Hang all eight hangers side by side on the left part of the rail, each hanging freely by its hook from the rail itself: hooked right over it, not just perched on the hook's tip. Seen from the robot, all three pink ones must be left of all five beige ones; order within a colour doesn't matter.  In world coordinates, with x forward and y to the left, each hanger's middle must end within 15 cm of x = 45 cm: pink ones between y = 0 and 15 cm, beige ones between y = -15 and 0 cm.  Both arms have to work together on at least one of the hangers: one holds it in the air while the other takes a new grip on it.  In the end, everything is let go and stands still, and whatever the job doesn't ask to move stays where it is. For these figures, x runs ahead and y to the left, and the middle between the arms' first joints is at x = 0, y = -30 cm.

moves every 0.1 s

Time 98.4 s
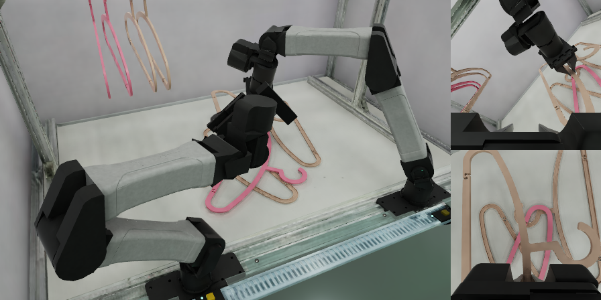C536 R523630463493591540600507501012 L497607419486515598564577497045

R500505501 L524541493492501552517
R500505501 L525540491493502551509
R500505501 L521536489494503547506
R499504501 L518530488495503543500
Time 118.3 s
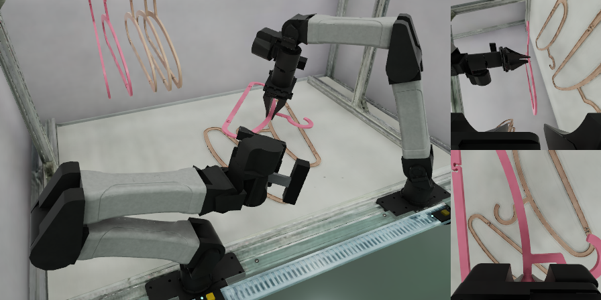C536 R532625462489597523593518468012 L505609414511519598476596484058

R499479487499489507490 L502494500503500507500
R500482488500493505490 L500494500503499504500
R501481490500495505490 L500495500502499502500
R501482491501496505490 L500496500
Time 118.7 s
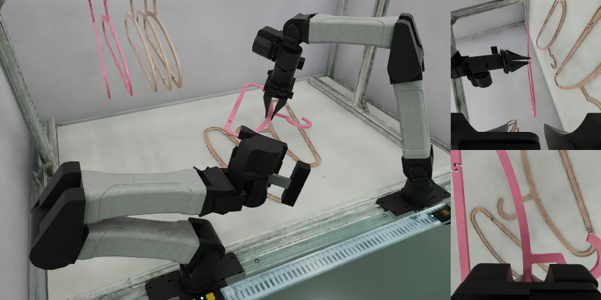C536 R532624461486597521594519472012 L505608414511518598473595486058

R501482491501496505490 L500497500
R501482493501497504490 L500497500
R500485496501498503490
R500492497
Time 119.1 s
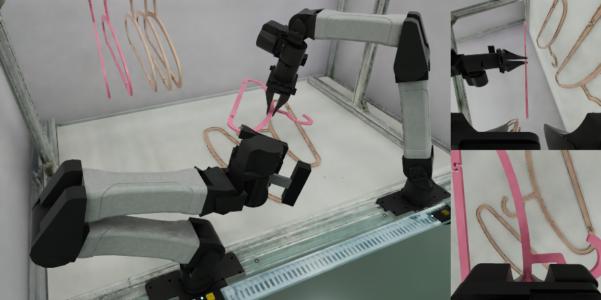C536 R533620460482596521594523474012 L505608414510517598471595486058

R499497498
R499498498
R499498499
R499498499
hold
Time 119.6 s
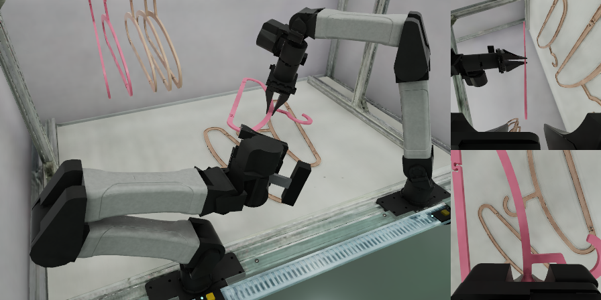C536 R532620460481596521594524475012 L505608414509517598471595486058

hold
R502501499
R502502499
R502503499
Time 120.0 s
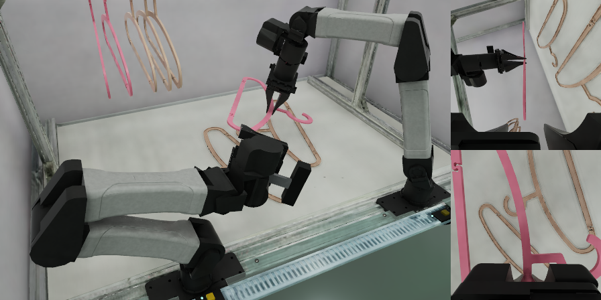C536 R532619459481596521594524475012 L505608414510517598471595486058

R501502500
R500502500
R500502500
R500502501
R500502501
R500502501 L501500500
R500502501 L501500501
R500502501 L503500503501499499500
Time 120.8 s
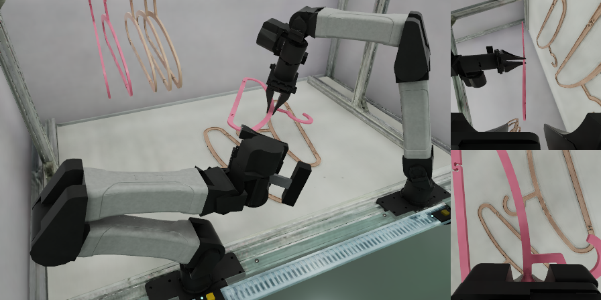C536 R533619459482596521594523475012 L505608414510517598471595486058

R500502501 L505500505
L506501509502498498500
L505500512503498498500
L503500517503498498500
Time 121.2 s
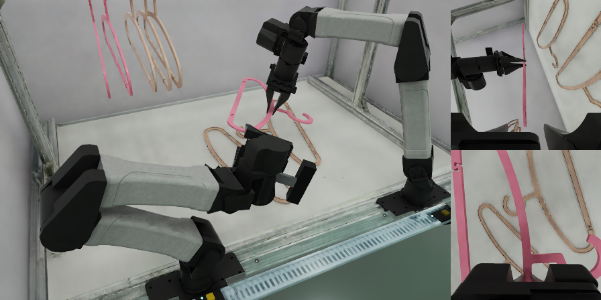C536 R533619459482596521594523475012 L507608417507516598471595486058

L502500521502499498500
L503501520
L504501517502503498500
L506499511502504498460
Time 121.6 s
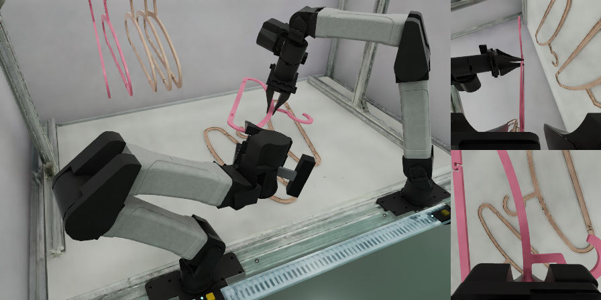C536 R533619459482596521594523475012 L507610422504517599471595485051

L504497507502504498460
L503499504501503499460
L501501503501502500478
L500502502
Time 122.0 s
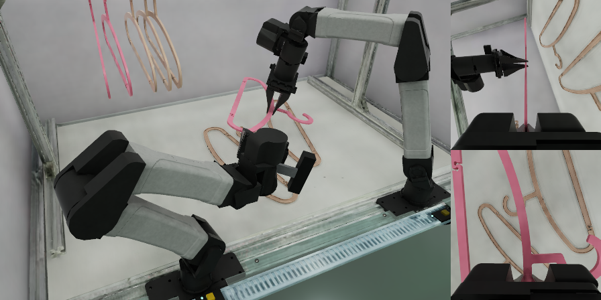C536 R533619459482596521594523475012 L508609423506515599473595487003

L500503502
L500503501
L500503501
L500503500
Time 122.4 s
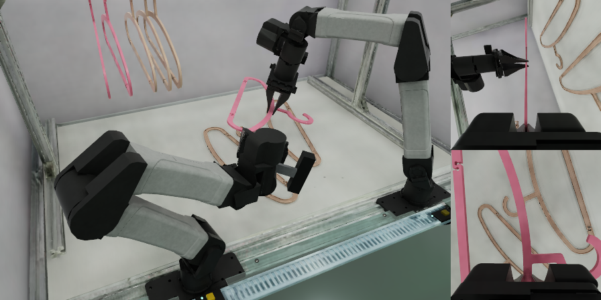C536 R533619460482596522594523475012 L508609424507514599473596488003

L500503500
R499501499499500500534 L501502500
R499501499499500500534 L501502500
R499501499499500500531
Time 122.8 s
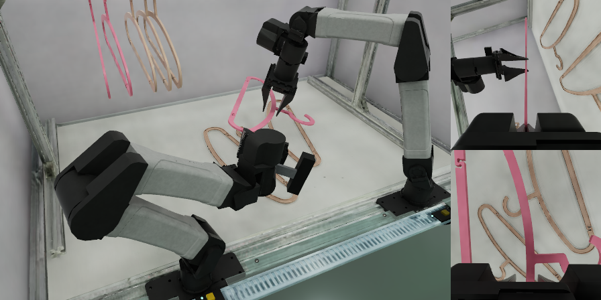C536 R533619459482596521594523475042 L509609424508514599472595489003

R499501499500500500510 L499502500
L498501500
L498501500
L498500500
L498500500
R501497500
R502493500
R504483497501498500500 L497501501499498499497
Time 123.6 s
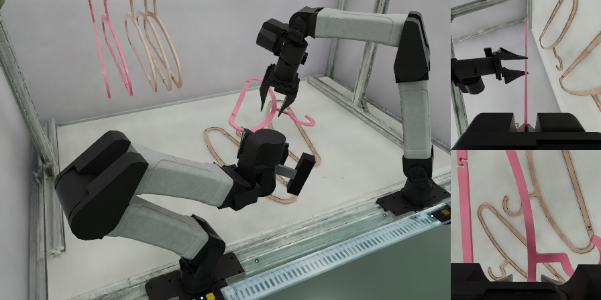C536 R533619459482596521594523475046 L509609424508515599472595488003

R506473495502495500500 L495502503499498498497
R509466487505487499500 L484507513500494492497
R511466479508478497500 L474512523501491486497
R516479474511468493500 L461519536502486476497
